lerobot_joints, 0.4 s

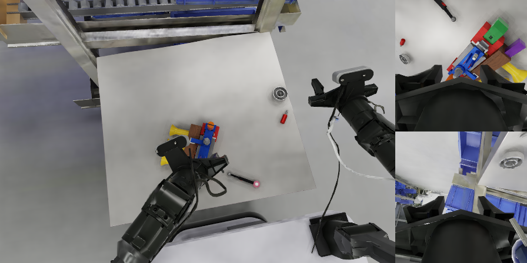R joints -5 82 -46 -60 3 52, 407 -333 128, 84 -10 -54, 3 99 -15, 61. L joints -45 81 -61 1 44 -58, 252 49 122, 37 -36 -86, -12 90 -42, 59. Camera 161 84 750, 27 -6 -96, -19 -98 1
{"right_j1.pos": -4.9, "right_j2.pos": 81.5, "right_j3.pos": -45.5, "right_j4.pos": -60.1, "right_j5.pos": 3.5, "right_j6.pos": 52.4, "right_grip.pos": 72, "left_j1.pos": -45.3, "left_j2.pos": 81.2, "left_j3.pos": -60.7, "left_j4.pos": 1.3, "left_j5.pos": 43.6, "left_j6.pos": -58.0, "left_grip.pos": 70}

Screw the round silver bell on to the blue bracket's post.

{"right_j1.pos": -3.2, "right_j2.pos": 86.5, "right_j3.pos": -46.5, "right_j4.pos": -81.3, "right_j5.pos": -7.5, "right_j6.pos": 71.9, "right_grip.pos": 72, "left_j1.pos": -42.5, "left_j2.pos": 81.2, "left_j3.pos": -61.6, "left_j4.pos": -6.3, "left_j5.pos": 44.2, "left_j6.pos": -64.4, "left_grip.pos": 70}
